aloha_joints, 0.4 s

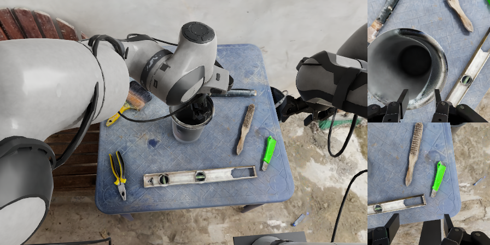R joints -5 -13 -12 -149 1 131 -6, 385 -405 309, -6 8 -99, -21 -98 -7, 67. L joints -25 22 -17 -114 6 137 14, 459 -102 261, 0 -4 -100, -86 -50 2, 41. Camera 78 -11 1005, 42 -7 -91, -7 -100 5
[-0.434, 0.379, -0.297, -1.998, 0.111, 2.383, 0.240, 0.46, -0.084, -0.233, -0.205, -2.603, 0.021, 2.283, -0.105, 0.75]

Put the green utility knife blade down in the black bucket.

[-0.272, 0.318, -0.344, -2.068, -0.132, 2.375, 0.455, 0.46, -0.085, 0.066, -0.220, -2.419, 0.104, 2.227, -0.123, 0.75]
